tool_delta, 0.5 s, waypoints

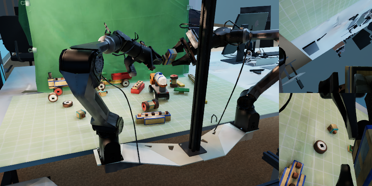R 141 206 948, -92 39 -4, -28 -57 78, 52. L 76 212 927, 71 42 56, -29 -56 78, 17. Camera 499, 0 36 93, 100 0 0

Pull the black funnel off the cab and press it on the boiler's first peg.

R491500508501499500500 L500500500500500500485
